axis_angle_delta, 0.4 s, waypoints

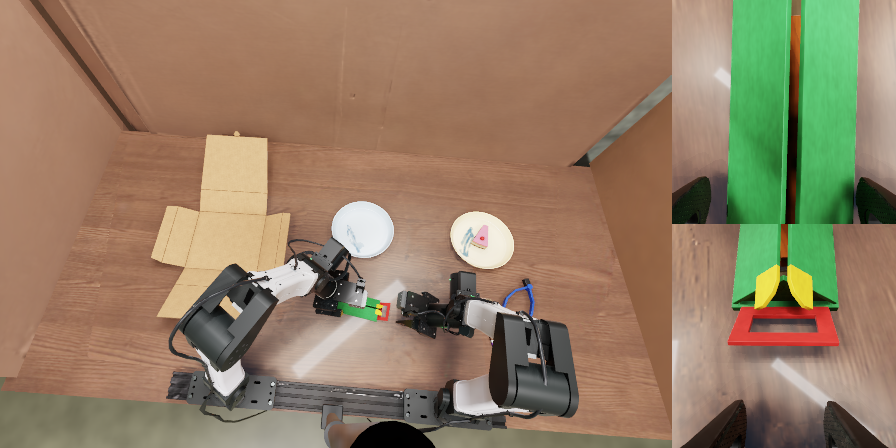R 212 -152 14, 10 67 -73, 99 -16 0, 37. L 240 10 17, -5 -43 -90, -99 15 -1, 68. Camera 17 28 932, 44 2 -90, 8 -100 2

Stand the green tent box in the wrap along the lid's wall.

right position: -0.1 0.1 0.0; rotation: 0.99 0.11 -0.03 0.3; gripper: 3.6
left position: -0.4 0.0 -0.6; rotation: 0.85 0.40 -0.33 1.5; gripper: 6.8
